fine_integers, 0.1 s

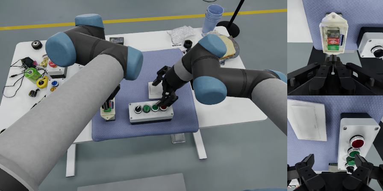R 481 -87 139, -1 50 -87, -100 0 1, 85. L 449 108 160, -50 0 -87, -1 -100 0, 1. Camera 147 13 769, 47 -7 -88, -12 -99 1
48075,-8733,13917,-19269,19305,5241,8468,44898,10770,15952,30318,-148,-8150,115

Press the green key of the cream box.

48225,-10838,14442,-19270,19295,5178,8478,45198,10759,14446,30326,-56,-8054,22
